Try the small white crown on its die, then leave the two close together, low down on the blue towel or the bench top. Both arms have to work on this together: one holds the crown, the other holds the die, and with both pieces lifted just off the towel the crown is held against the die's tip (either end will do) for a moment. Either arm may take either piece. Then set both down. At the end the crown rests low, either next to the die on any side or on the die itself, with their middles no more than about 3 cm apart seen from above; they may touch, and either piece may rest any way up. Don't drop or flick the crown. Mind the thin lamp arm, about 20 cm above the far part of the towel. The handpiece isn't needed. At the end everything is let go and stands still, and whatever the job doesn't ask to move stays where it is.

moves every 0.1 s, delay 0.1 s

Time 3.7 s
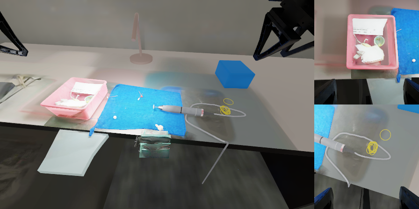C542 R561527321490591540597501522069 L422528320510581558599498487071

R481515499 L515513498504503499500
R481518499498498498491 L515513498504502499491
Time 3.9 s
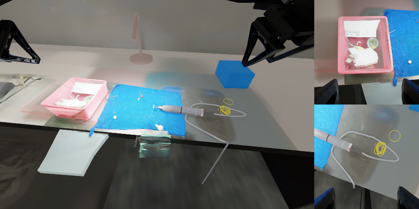C542 R554531320488591539596500528065 L427533320514579560598497482068

R477521501498497498491 L517514502507503499491
R470527499497495498500 L522521500507504498495
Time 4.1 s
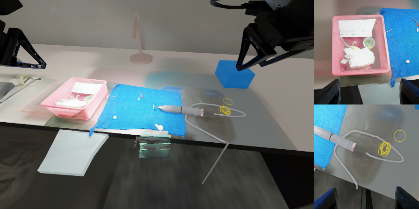C542 R552532320488591539596500529061 L429535321515578561598497480063

R480520499497498498500 L513514499504502499500
R480520499498498498491 L513514499504502499492
